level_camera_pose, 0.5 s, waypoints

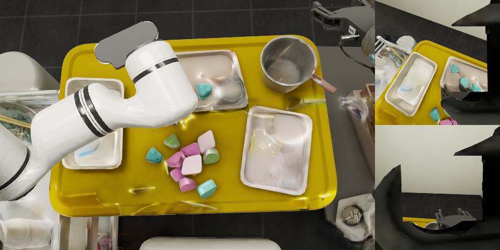R 230 520 356, -13 58 81, 99 2 15, 62. L -94 658 236, -13 96 26, 89 -1 45, 48. Camera 700, -6 96 27, 100 6 0
R557630339487558581599502515062 L476665309487596526589499545048

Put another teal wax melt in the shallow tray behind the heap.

L472665281500600500592500540048
